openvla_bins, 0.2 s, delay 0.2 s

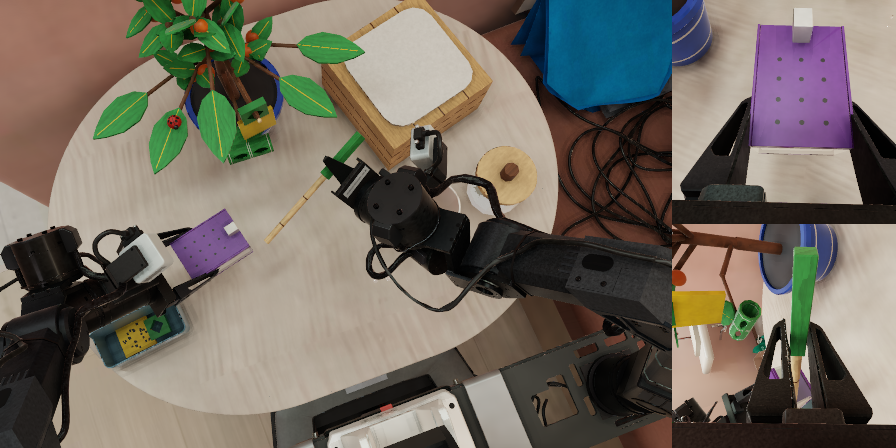R 1 -67 761, -59 -50 63, 51 36 78, 11. L -184 42 791, 68 -36 64, 57 81 -15, 60. Camera 910, 0 -22 -98

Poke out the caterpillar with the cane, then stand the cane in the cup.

146 129 109 170 131 68 0 128 130 147 128 128 128 114
